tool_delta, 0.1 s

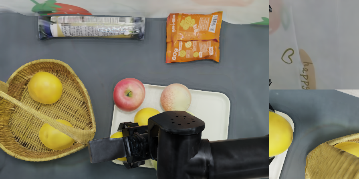R -24 882 -9, -33 94 -5, -16 0 99, 72. L -329 638 278, 26 30 92, 96 2 -28, 107. Camera 912, 0 99 16, 100 0 0

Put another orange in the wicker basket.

R502499500500501500459
